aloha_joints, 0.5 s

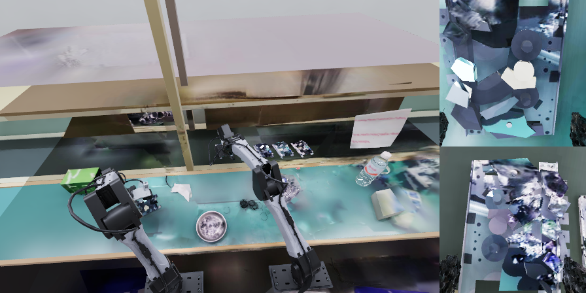R joints 22 154 143 -46 7 7, 600 -8 56, 54 8 -84, 21 -98 4, 78. L joints 35 116 81 -55 8 101, 313 426 34, 7 -12 -99, -91 -41 -2, 93. Camera -118 49 854, 69 -3 -72, -6 -100 -3
[0.619, 2.024, 1.410, -0.956, 0.136, 1.766, 0.99, 0.383, 2.689, 2.492, -0.804, 0.130, 0.118, 0.83]

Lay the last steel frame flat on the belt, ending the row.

[0.620, 2.030, 1.454, -1.025, 0.166, 1.759, 1.00, 0.369, 2.673, 2.456, -0.736, 0.087, 0.105, 0.39]
